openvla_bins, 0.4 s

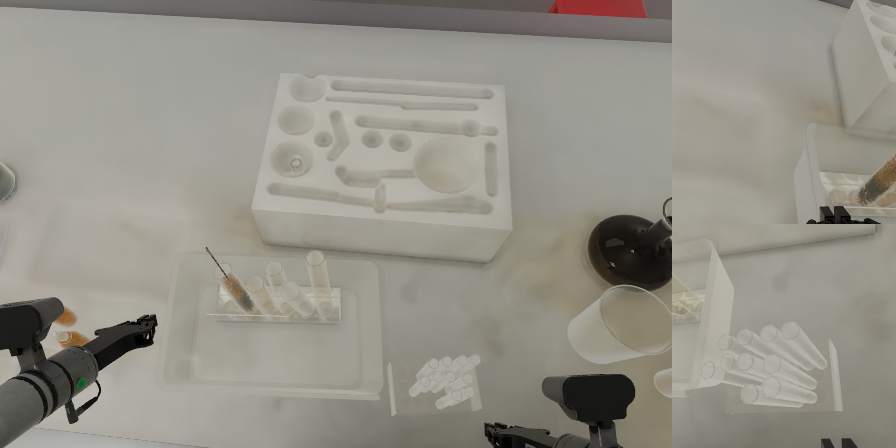R 237 306 689, -31 18 93, 95 9 30, 11. L -291 152 718, 22 -18 96, 97 -8 -24, 5. Camera 860, -2 -44 -90

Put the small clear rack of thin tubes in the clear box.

128 131 143 129 156 115 82 128 128 128 128 128 128 18
